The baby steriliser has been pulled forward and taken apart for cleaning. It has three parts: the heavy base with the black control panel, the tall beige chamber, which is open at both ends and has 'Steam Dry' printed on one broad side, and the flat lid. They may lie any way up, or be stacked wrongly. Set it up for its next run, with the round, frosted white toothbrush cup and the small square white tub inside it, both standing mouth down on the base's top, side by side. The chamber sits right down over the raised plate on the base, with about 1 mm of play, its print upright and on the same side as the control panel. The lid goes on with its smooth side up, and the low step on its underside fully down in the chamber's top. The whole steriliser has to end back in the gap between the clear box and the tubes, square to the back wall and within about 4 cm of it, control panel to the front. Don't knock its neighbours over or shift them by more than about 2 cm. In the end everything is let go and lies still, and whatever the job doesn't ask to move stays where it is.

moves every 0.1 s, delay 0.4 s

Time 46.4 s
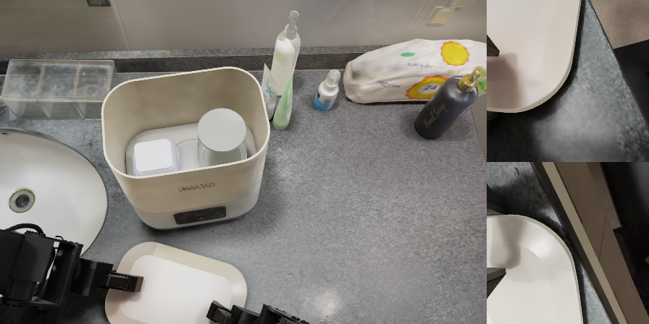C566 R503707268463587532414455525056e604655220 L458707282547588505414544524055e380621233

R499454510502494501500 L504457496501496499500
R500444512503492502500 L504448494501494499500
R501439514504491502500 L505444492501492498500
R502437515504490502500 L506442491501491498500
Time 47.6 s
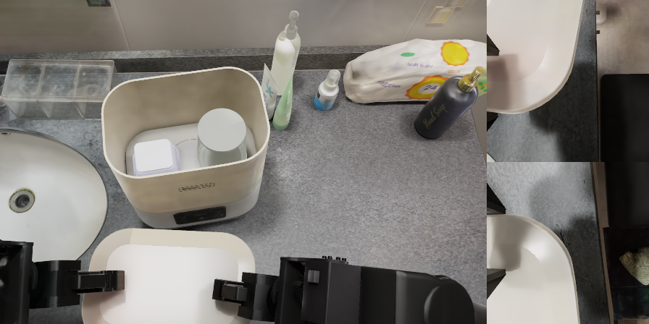C566 R506662273457589518410456501057e605646245 L459660275543588517410544497056e373592218

R501449536504495502500 L509454524501497499500
R502459542503497501500 L510461538502499498500
R503466547e495466524 L510468546502500497500
R503478552e497468520 L511479551501500496500
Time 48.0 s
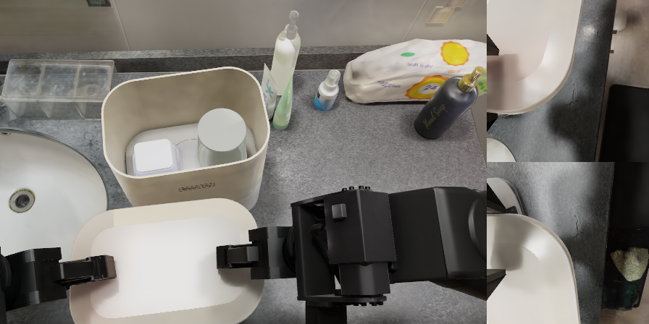C566 R507640282454588511411455488058e603635262 L461639276540589523411544484057e374584214

R503487555 L510487554502500497500e531547557
R501497554 L509497553e530530548
R501501553 L509503553
R500505548e489480514 L507508548
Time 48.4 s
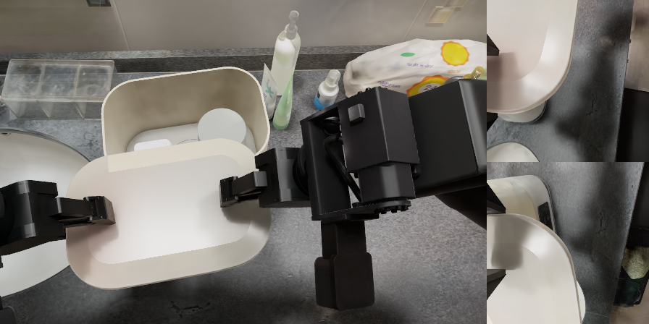C566 R508626299453587512412455484057e601623273 L462627291539589524412543482056e376604233

R500507543e490479513 L507510543
R500505533 L507508533e513495520
R498504524 L506506525e508490514
R496498511 L503501513
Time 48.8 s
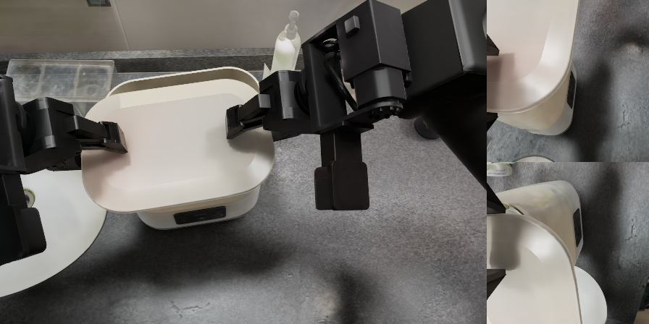C566 R509627321453588512412455484057e595617279 L463627313539588526412544483056e386617252

R496495503 L503499504
R495494499 L503497500
R495494499 L503498500
R495494499 L503498500
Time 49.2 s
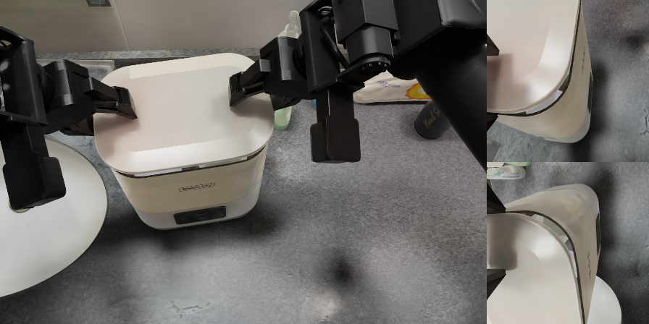C566 R510631333454588512412456484057e591612283 L464631325540588525412544482056e391617259

R495494499 L503497500
R496496498 L503498499
R496496498 L503498499
R496496498 L503498499
R496496498 L503498499
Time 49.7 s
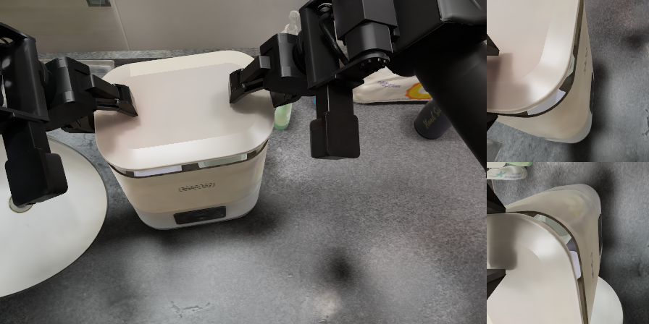C566 R510631334454588512412456484057e591612283 L464631326539588526412544482056e392617259

R496496498 L503498499
R496496498 L503498499
R496496498 L503498499
R496496498 L503498499
R496496498 L503498499
R496496498 L503498499
R496498497 L503500498
R496499496 L503501498
R496502496 L502503497
R495504495500500502500 L502504497500502499500e495493497
R496506495e507500497 L502505497e495493497
R496506495e506499497 L502505498
R497505496 L503505498
R496503497 L502506498
